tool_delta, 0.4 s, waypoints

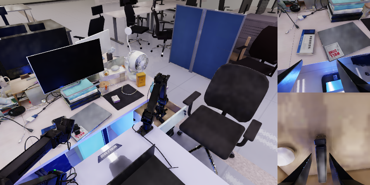R 193 1082 982, -2 100 2, 85 0 52, 42. L -436 756 567, -41 67 62, 84 1 54, 87. Camera 1124, 0 62 79, 100 0 0

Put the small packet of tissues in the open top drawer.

R520478346500502500501 L500500500500500500501
